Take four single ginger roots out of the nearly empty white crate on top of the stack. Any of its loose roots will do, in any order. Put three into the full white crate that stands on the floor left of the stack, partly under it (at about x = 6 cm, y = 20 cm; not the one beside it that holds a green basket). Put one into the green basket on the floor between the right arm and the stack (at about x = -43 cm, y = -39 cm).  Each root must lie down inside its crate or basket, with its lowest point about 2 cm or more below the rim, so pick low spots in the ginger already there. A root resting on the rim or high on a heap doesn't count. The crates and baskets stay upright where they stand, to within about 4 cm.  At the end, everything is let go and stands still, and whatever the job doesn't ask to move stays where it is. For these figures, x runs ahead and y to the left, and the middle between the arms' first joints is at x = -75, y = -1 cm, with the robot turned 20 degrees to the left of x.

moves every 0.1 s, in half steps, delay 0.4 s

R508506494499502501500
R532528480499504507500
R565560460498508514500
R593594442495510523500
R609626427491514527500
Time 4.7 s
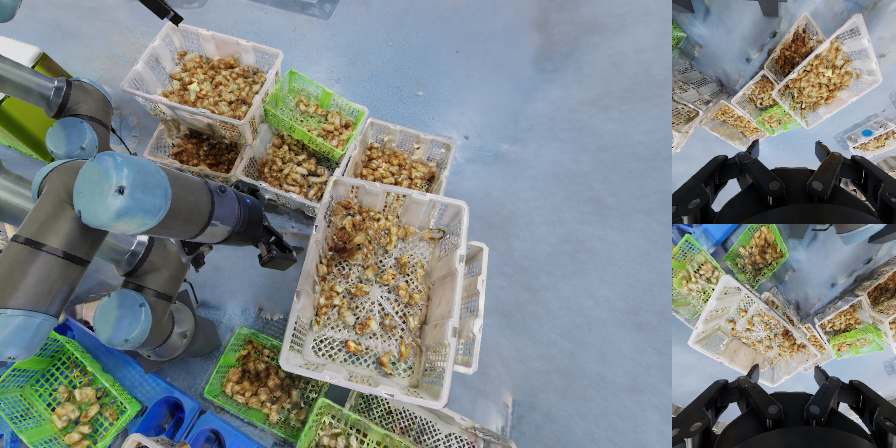C567 R479647305541589521453500588088 L408648444539589522455497589088

R615656421490516531500
R613680420490518531500
R598696424488516533500
R580700432487514532500
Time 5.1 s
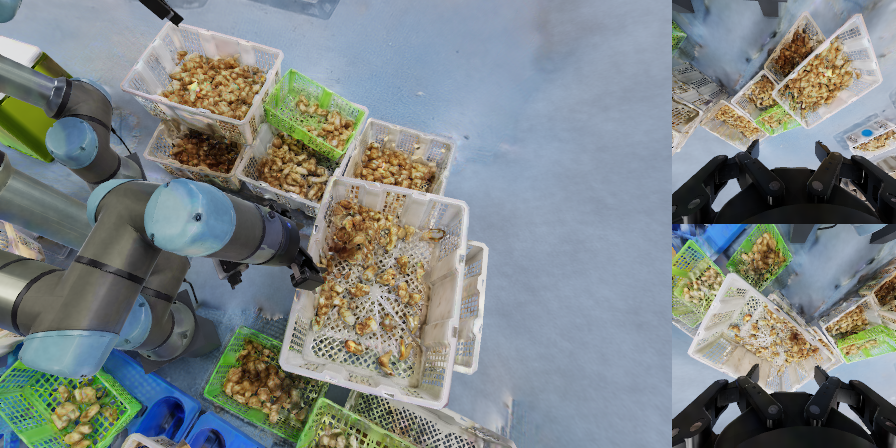C567 R493662296531594516459498591088 L408648444539589522455497589088

R560692441487512529500
R541670453488510524500
R524636468491508519500
R512586481495504512500
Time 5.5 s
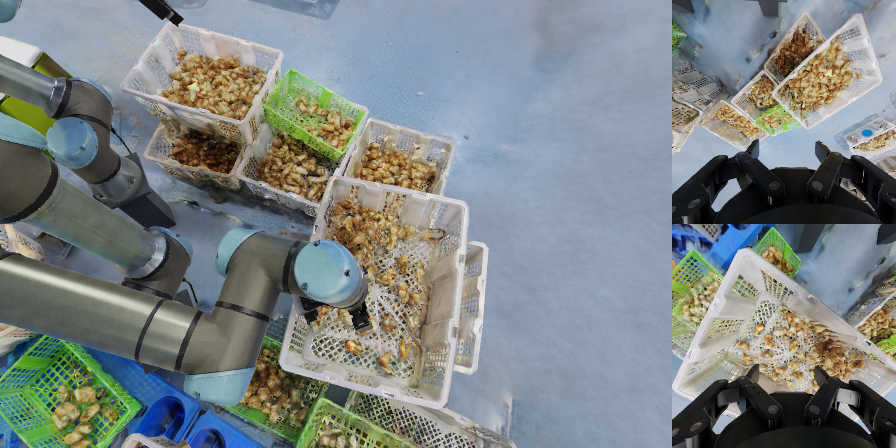C567 R512696282513599507469497595088 L408648444539589522455497589088

R504540493
R500510497
hold
hold
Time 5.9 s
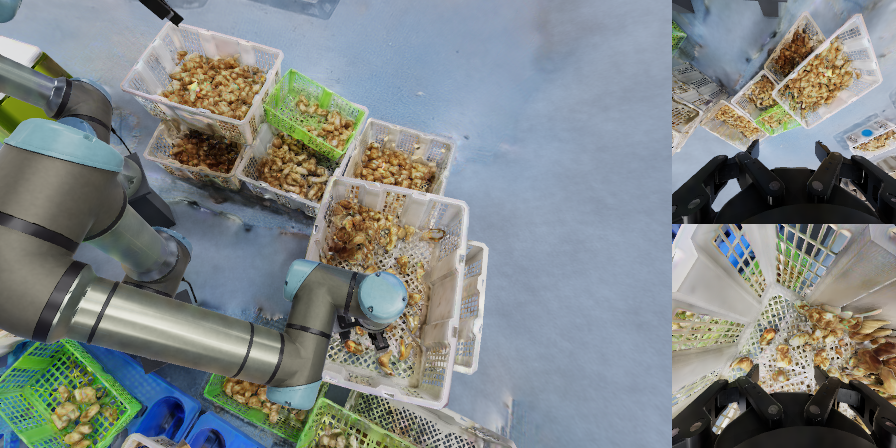C567 R518722275500600500475500597088 L408648444539589522455497589088

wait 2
R499508499500500500467
R499516499500500500467
R497520500500500500468
R497520500500500500486
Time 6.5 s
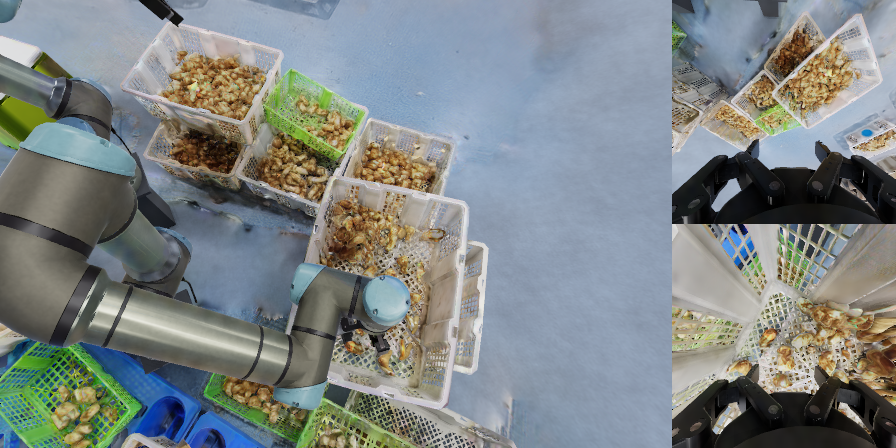C567 R518723275500600500474500597088 L408648444539589522455497589088

R497520500
R497522500
R499526499
R499530499
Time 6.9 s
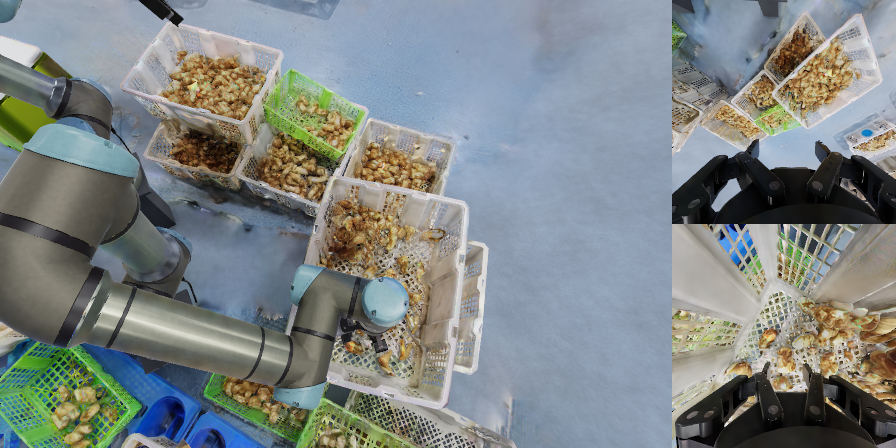C567 R517726275500600500474500597054 L408648444539589522455497589088

R500528500
R499528501
R500530500
R500530500
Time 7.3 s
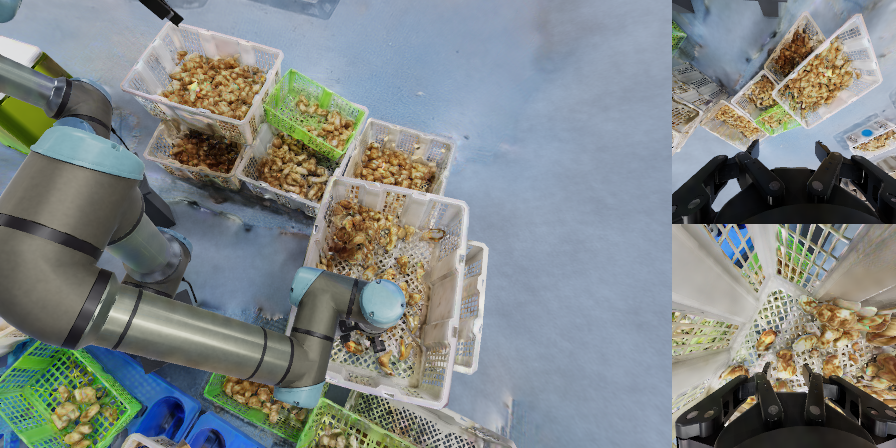C567 R517730274500600500474500597055 L408648444539589522455497589088

R500526500
R499522501
R499514501500500500460
R500506500500500500460
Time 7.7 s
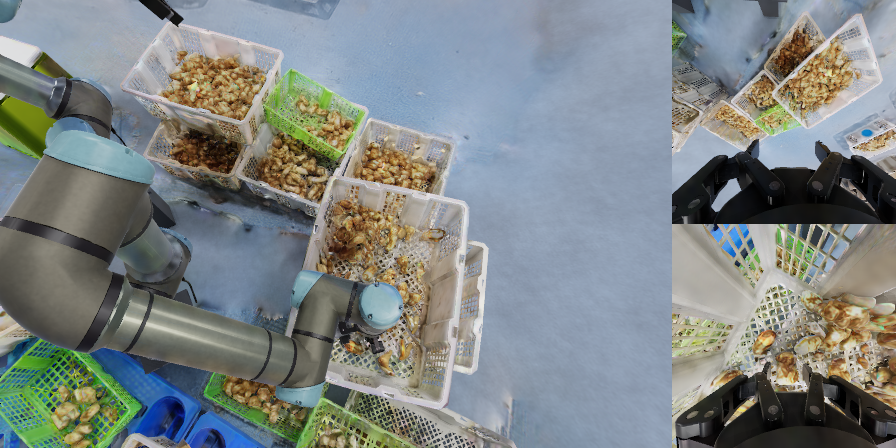C567 R517736274500600500474500597055 L408648444539589522455497589088

R500500500500500500460
R500500500500500500463
R500500500500500500463
R500500500500500500463
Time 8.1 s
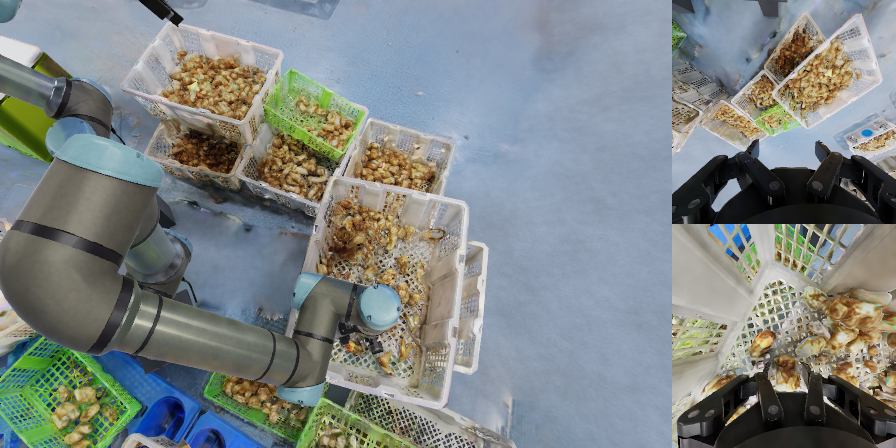C567 R517738274500600500474500597038 L408648444539589522455497589088

hold
hold
hold
hold
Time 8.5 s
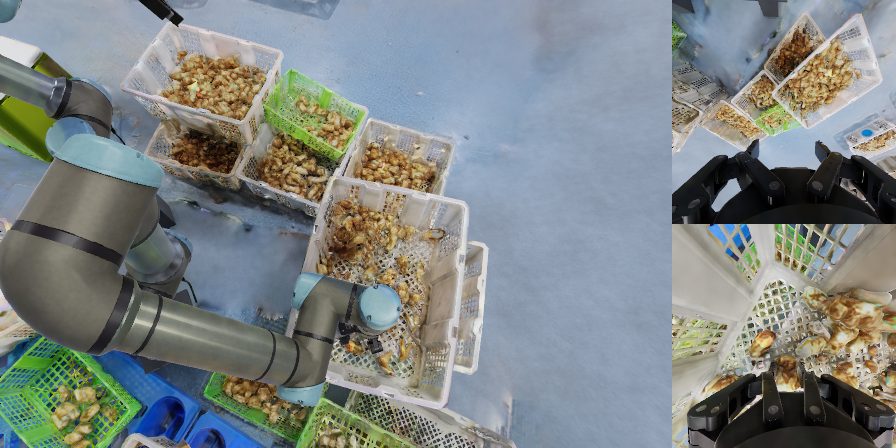C567 R517738274500600500474500597037 L408648444539589522455497589088

R500476500
R500454500
R497412500499504499490
R493392502499508499490
R480376501499516499490
R472378498500520500490
R450388486500524500490
R435398475500524500490
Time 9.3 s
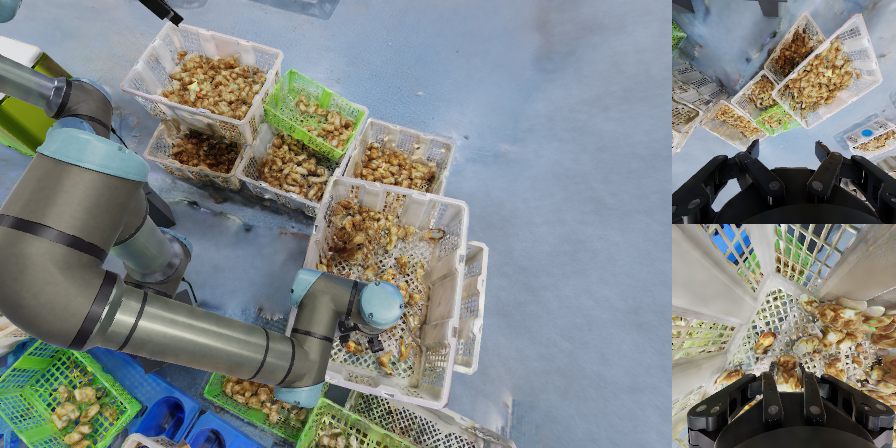C567 R516729274500600500476500597037 L408648444539589522455497589088

R418412465500524497490
R412420462499524499490
R408426458500522500490
R408426458500522500490
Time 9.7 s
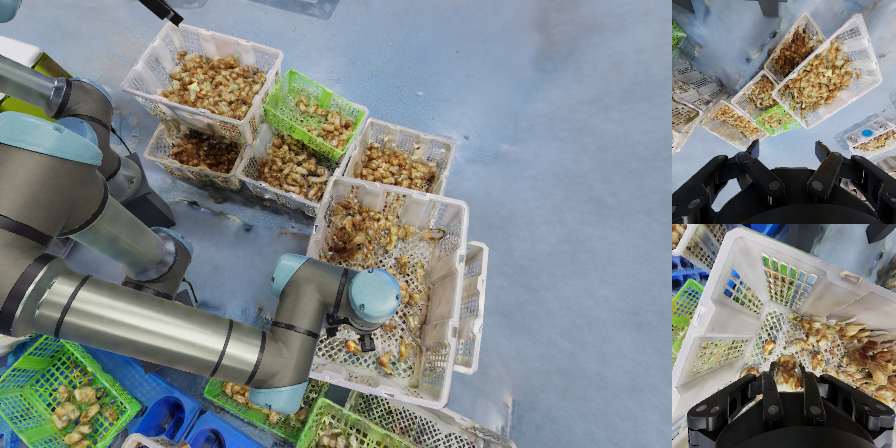C567 R508706273499600500490500600037 L408648444539589522455497589088

R412430459501522499490
R417434463500520497490
R448460479500512500490
R477482492
